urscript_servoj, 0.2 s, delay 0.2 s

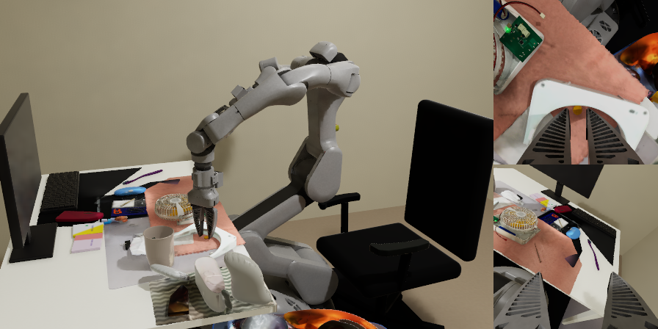R joints -138 -61 66 -168 113 -63 -55, 369 -263 227, 78 2 -63, 31 -88 36, 118. L joints -20 27 152 -54 -22 -36 -50, 582 299 25, 0 0 -100, -66 75 0, 29. Camera 962 1748 820, -32 -88 -34, -94 34 0
servoj([-2.4164, -1.0569, 1.1439, -2.9349, 1.9794, -1.0938, -0.9661]) # right
rq_move(3) # right
servoj([-0.3491, 0.4761, 2.6465, -0.9496, -0.3888, -0.6304, -0.8697]) # left
rq_move(193) # left

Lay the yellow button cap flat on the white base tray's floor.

servoj([-0.3348, 0.4706, 2.6445, -0.9364, -0.3866, -0.6321, -0.8645]) # left
rq_move(191) # left
